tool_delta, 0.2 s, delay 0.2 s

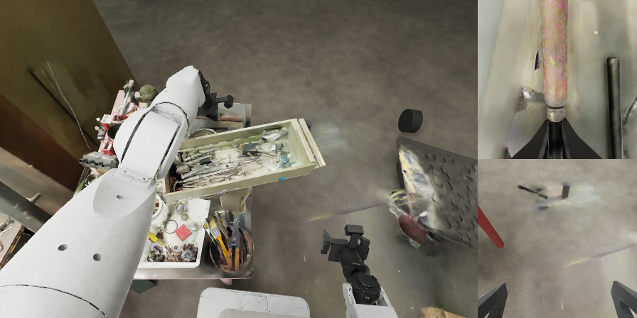R 329 804 184, 9 58 81, 100 -3 -9, 89. L -103 752 643, 27 96 4, -10 7 -99, 11. Base. Head 6 59. Camera 827, 0 86 51, 100 1 0

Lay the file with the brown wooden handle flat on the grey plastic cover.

L500500500500500500519 B500500500
